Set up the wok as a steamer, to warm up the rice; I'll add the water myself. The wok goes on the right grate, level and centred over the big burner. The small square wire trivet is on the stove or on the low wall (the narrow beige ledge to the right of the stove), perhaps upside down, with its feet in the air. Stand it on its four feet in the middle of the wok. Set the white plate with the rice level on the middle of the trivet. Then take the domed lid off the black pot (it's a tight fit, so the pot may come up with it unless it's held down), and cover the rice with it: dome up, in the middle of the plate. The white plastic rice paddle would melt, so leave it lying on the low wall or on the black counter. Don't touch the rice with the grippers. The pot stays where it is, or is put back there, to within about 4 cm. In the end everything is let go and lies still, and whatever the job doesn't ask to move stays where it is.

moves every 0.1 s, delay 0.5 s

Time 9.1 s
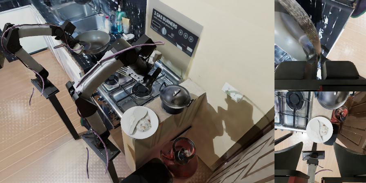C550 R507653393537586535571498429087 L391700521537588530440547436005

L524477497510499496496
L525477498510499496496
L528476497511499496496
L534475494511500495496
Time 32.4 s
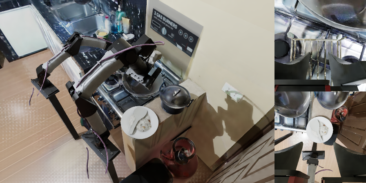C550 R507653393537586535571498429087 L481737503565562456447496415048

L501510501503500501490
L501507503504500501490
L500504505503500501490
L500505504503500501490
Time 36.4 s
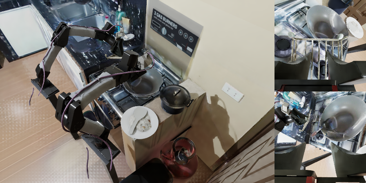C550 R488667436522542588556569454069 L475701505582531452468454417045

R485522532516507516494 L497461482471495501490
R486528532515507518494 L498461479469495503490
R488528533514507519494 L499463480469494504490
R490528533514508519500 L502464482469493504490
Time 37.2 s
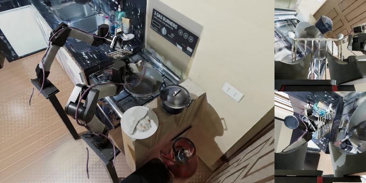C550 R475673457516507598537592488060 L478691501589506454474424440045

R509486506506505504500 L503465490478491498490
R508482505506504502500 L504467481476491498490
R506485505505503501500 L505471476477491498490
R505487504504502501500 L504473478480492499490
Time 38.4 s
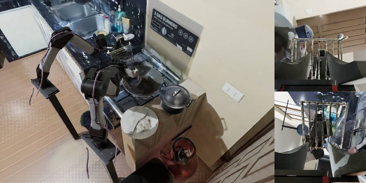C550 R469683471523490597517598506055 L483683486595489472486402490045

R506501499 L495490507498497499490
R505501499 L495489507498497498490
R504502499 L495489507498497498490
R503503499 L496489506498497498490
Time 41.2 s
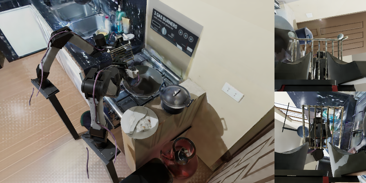C550 R471684470525491596517598505055 L483683488596488476486401493045

R499503501 L503489481501504498490
R499503501 L503490482501504498490
R499503501 L503489484501503498490
R499502501 L503489484501504498490
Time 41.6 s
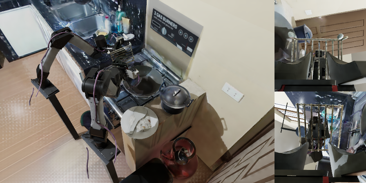C550 R471685470526491596516599505055 L484683483596488473486401493045

L502489486501503498490
L502489489501503498490
L501490491
L501489495501501498490
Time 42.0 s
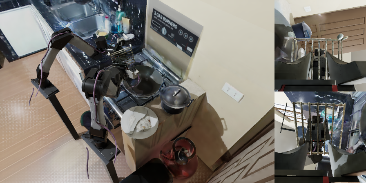C550 R471685470526492596516599504055 L485683480595488470486401494045

L501489498
L500489501
L500489502501500498490
L500489500
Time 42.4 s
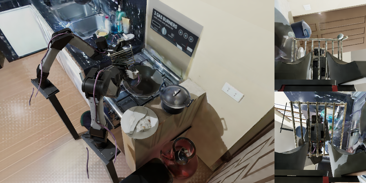C550 R471685470526492596516599504055 L485683478594488469486401494045

L500489500
L500489500
L500489500
L500489500
L500489500
L500489500
L501491500
L501491500
L501491500
L500491500
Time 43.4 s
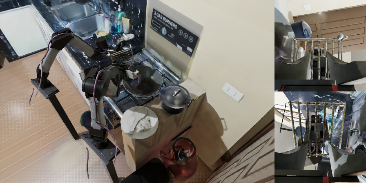C550 R471686471526493596516599503055 L485683478594489469486401494045

L500491500
L500491500
L500492500
L500491499
L500491500
L500491500
R500499500500499499492 L500494499
R500499500500499499492 L500497500
R499500500500499499495 L500500499
L500501499
R499502499499500499460 L500502499
R500503499499500499460 L500503499
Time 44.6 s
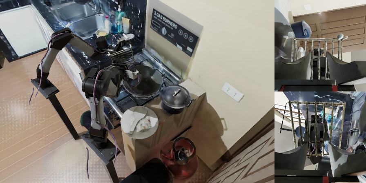C550 R471685471526492596515599504052 L485683478595489469486401493045

R500504499499500500460 L500503498
R500504499498500500460 L500503499
R500504499498500500460 L500503499
R500504499 L500503499
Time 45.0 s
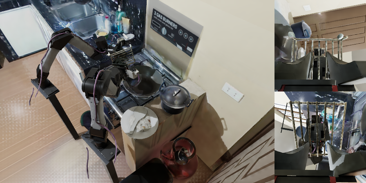C550 R471685471525491596516599505047 L485683478594488469485401492045

R500504499 L500503499
R500504499 L500503499
R500504499 L500503499
R500504499 L501504499
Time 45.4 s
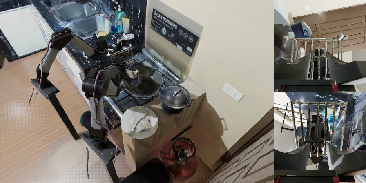C550 R471684471525491596516599505045 L485682478594488469485401492045

R500504499 L501505499
R500504499 L501505499
R500504499 L501505499
R500503499 L501505499
R500503499 L501505499
R500503499 L501505499
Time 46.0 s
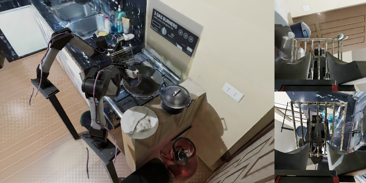C550 R471684471525490596517598505045 L485682478594487469484402492045

R500503499 L501504499
R500502499 L501503499
R500502499 L501503499
R500502499 L501502499
R500502499
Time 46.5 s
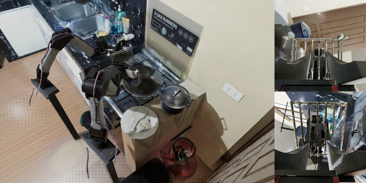C550 R471684471525491596517598505045 L485682478594487469484402492045

R500502499
R500502499
R500502499
R500502499
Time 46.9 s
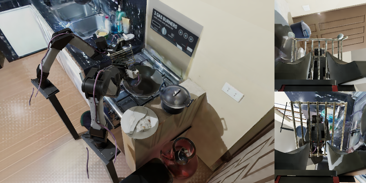C550 R471685471525492596517599504045 L485683478594487469484402493045

hold
R500500499 L501501501
R501499498501500500490
R501498498 L492500503500500500514
R501498499 L482498504500500500512
R501499499 L469502508502500500510
R501498498 L458506513503500502500
R501495499 L459504511504501501500
R508483497501497493490 L463506509511502501500
R514473495499494486490 L467512506517503503500
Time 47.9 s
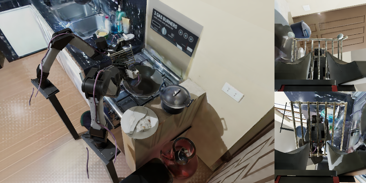C550 R471685471525492596516599504045 L484682478594486469483402493056

R518462495498491480490 L470513504523503503500
R514444498502488475490 L473510503527503500500
R510443501502485473490 L476508501530504498500
R508451500500484472490 L478510501531504498500
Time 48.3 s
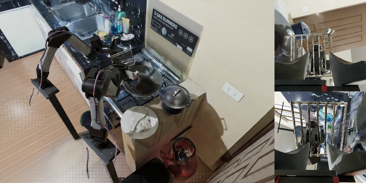C550 R472690470526499597515599498045 L474681484594485470481402490056

R508459498498484472490 L480508502531504497500
R509460497498484472490 L482505504532503496500
R511458498499484471490 L485499505533503494500
R513456499499483470490 L487493507535504492500
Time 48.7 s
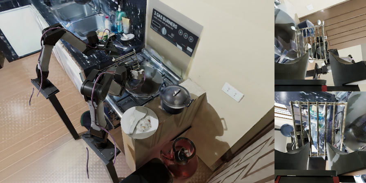C550 R479691468521512597525595483045 L468682486594492467483405474056

R514458500499483470490 L489491508535504492500
R516460501499483470490 L489492508535504492500
R518465502498483471490 L488495507534504492500
R520471503497484472490 L488497507534504493500
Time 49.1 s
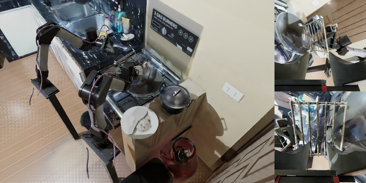C550 R483693465510527596543586471045 L464683488593503463483414452056

R521474504497484472490 L488499508533503493500
R522479504496484473490 L489498509534503493500
R523480504495484473490 L489498510533502494500
R526478505496484473490 L490498511533502494500
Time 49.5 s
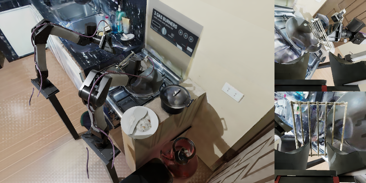C550 R487693461502543590561571465045 L462681490592511462479431430056

R528479506496485472490 L491498510533502494500
R530481505495486472490 L491499509533502495500
R529485506494486472490 L491501506532503496500
R529488507494486472490 L491501505532503496500
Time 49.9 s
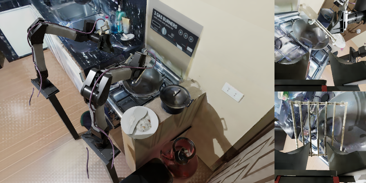C550 R491694458498557582577553465045 L459681490590519462474453416056

R528492509494485472490 L494501502524503497500
R526496510493485473490 L496502501516502498500
R526506513493486476490 L493512503508501501500
R524515516494488478490 L491520504504500504500
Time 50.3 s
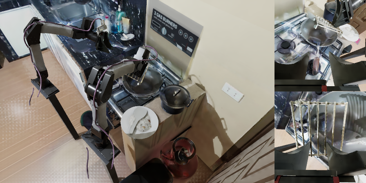C550 R495695455497569572590533471045 L456680493590526466472478407056

R519510515498491483490 L490520502502500505500
R514512514500494488490 L491520500501500505500
R511513514503496492490 L491519500500500504500
R506520511502497495490 L491518500500500504500
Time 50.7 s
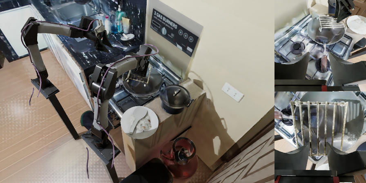C550 R502699454503579561597511481045 L455679494591529470469499405056

R502521507501497498490 L491519500500500504500
R502518509501498498490 L491518500500500504500
R504511513504498497490 L491519500500500504500
R505508514505498496490 L491519500500500504500
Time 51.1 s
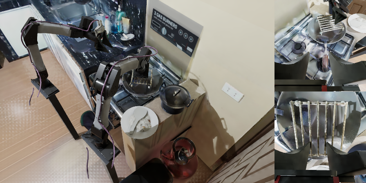C550 R506708455509583555599497488045 L455679495591530471469501405056

R503507512504498497490 L491519500500500505500
R503506511503498497490 L491519500500500505500
R503504512503498497490 L491519500500500504500
R503503512504498497490 L491518500500500504500
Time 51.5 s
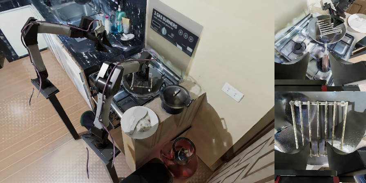C550 R506716455508585553599498489045 L455679495591530471469501405056

R503500512504498497490 L491518500500500504500
R502497511504498497490 L491518500500500504500
R504497509504498497490 L491518500500500504500
R506498508504499497490 L491518500500499504500
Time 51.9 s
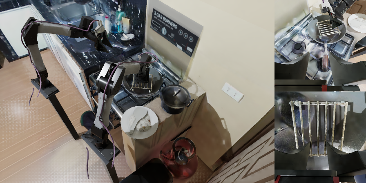C550 R507720456508585553599498489045 L455679495591530471469501405056

R506498508504499497490 L491518500500500504500
R505497509504499497490 L493515500500500504500
R504496510504499497490 L494512500500500503500
R504495510504499497490 L494512500
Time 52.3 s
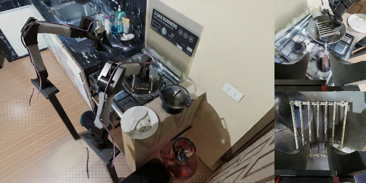C550 R507722456508585552599498489045 L455679495591530471469501405056

R504495509504498497490 L494512500
R504495510504498497490 L494512500
R504495510504498497490 L494512500
R504495510504499497490 L494511499
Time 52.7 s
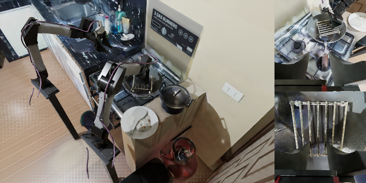C550 R507722456508585552599498489045 L455681495591531471469501405056

R504495510504499497490 L496508499
R504494510504499497490 L498503499
R504494510504498497490 L498502500
R504494510504498497490 L498502500
R504494510504498497490 L499502500
R504494510504499497490 L499502499
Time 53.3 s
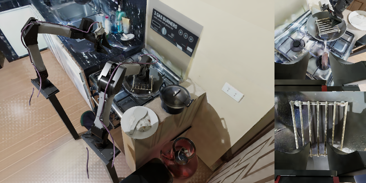C550 R507723456508585552599497489045 L454683495590533471469500405056

R504494510504499497490 L499502499
R503495509504499498490 L499502499
R504495508504499498490 L499502499
R503495508503499498490 L499502499
R502495508503499498490 L499502499
R503495508503499498490
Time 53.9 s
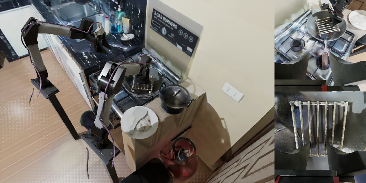C550 R507722456508585552599497489045 L453683495590533471469500405056

R503495508503499498490
R503495508503499498490
R503495508503499498490
R503494508503499498490
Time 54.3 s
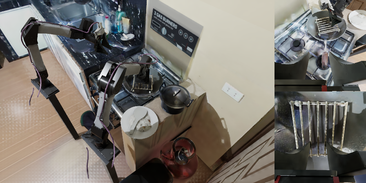C550 R507722456508585553599497489045 L453684495590533471469500405056

R503494508503499498490
R503494506503499498490
R503494506503499498490
R502495505
R501495505
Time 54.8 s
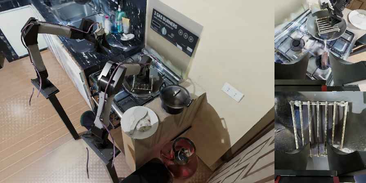C550 R507723456508585553599497489045 L453684495590533471469500405056

R501495504
R501496504
R502495504
R502495504
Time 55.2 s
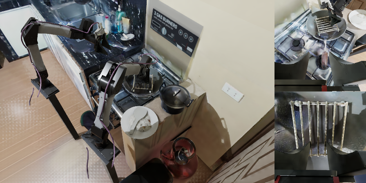C550 R508722457509584554599496489045 L453684495590533471469500405056

R501495504
R501495504
R501495504
R501495504
R501495504
R500500505
R499505504
R498509502
R495513499499499500490
R494515497
R495516495
R498515495
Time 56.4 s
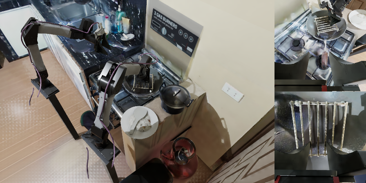C550 R509722459510582556599494490045 L453684495590533471469500405056

R499515495498501501490
R499513494
R498511494
R498511494
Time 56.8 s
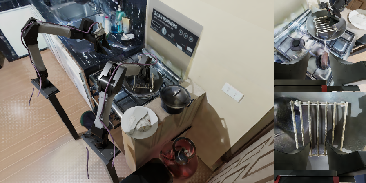C550 R509723459511582557599494490045 L453684495590533471469500405056

R497511494
R497511494
R497511494
R497511494
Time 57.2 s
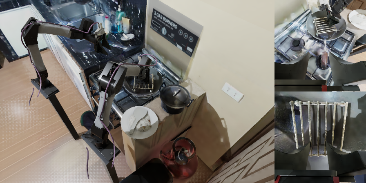C550 R509724460511581557599493490045 L453684495590533471469500405056

R497511494
R497510494
R497509494
R498508495
R498507496
R498506497
R498506497
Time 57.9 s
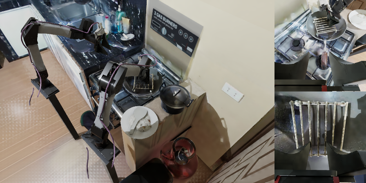C550 R509725460511581558599493490045 L453684495590533471469500405056

R498506497
R498506497
R498506497
R498506497
R498506497
R498506497
R499506497
R499506497
R499504497
R498503498
R498503498
R499503498
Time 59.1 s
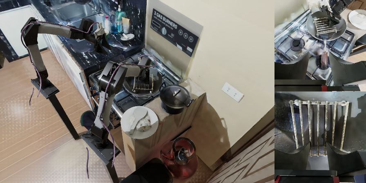C550 R509726459511582557599493490045 L453684495590533471469500405056

R499502498
R499503498
R498503498
R499502498
R499503498
R499502498
R498503498
R498502498
R497504496
R496505494497500502490
R495506492497500503490
R495506491496500503490
R494506492496500503490
R495505493497500503490
R495505493497500503490
R495505494497500502490
R495505494497500502490
R495505493497500503514
R496505493497500503507
R495505493497500502505
R498500499
R499496500
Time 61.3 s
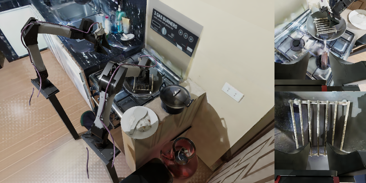C550 R509726459511582556599494490045 L453684495590533471469500405056

R500495501
R500495501
R500495501
R500495501
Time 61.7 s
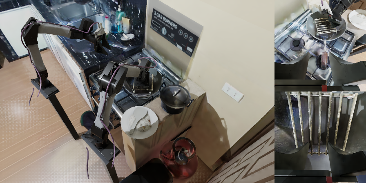C550 R507729456509584553599496490052 L453684495590533471469500405056

R500495501
R500495501
R500495501
R500495501
R500495501
R500495501
R500495501
R500495501
R500495501
R500495502
R500495501
R502493501502500500460
R503490502502500499460
R501483501503500499460
R501477500503500498460
R501475499503501498460
R502475501503501497490
R503483501502501498490
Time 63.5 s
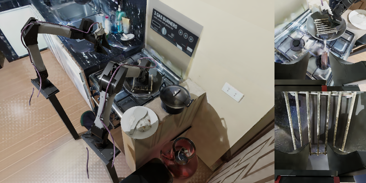C550 R507729456509585552599496490045 L453684495590533471469500405056

R503491502
R505492504502501498490
R504495504
R504498504501500498490
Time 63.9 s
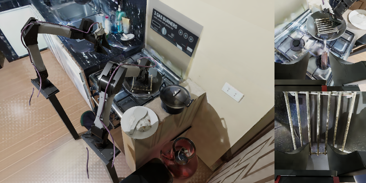C550 R506727454508586551599496490045 L453684495590533471469500405056

R503501503
R503504503500500499490
R503506502
R503507502
R503507502
R503507502
R503507502
R503506503
R503506502
R503506503
R503507502
R503506503
R503506503
R503506503
R503506502
R503506502
R502505502
R503504502
R503504502
R503504502
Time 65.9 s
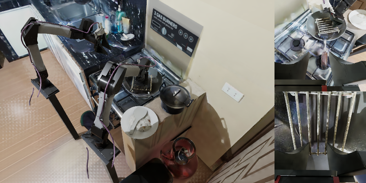C550 R506727453508586550599497490045 L453684495590533471469500405056

R502504502
R502503502
R502503501
R502503501
R502503501
R502502501
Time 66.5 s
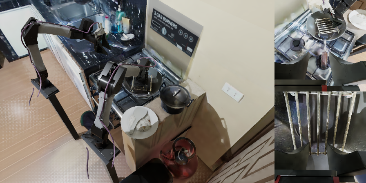C550 R506727454508586550599497490045 L453684495590533471469500405056

R502502501
R501502501
R501502501
R502502501
R502502501
R501502501
R501502501
R501498502500500499514 L500498499
R501495503501500499505 L499497498
R502494503 L499497499
R502493503 L500497500
R503478502502500498500 L499500490504503497500
R503463501503500498500 L499502479508507495500
